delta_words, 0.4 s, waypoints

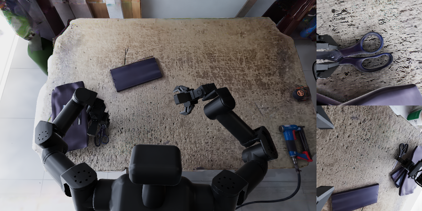R 97 1009 423, -55 83 8, -29 -28 91, 107. L -322 1214 365, -3 99 -14, -98 -1 18, 27. Camera 1244, 0 93 37, 100 0 0

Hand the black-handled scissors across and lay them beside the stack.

R right 0 tipaway 0 close 1 L right 2 down 9 tipaway 0 close 20
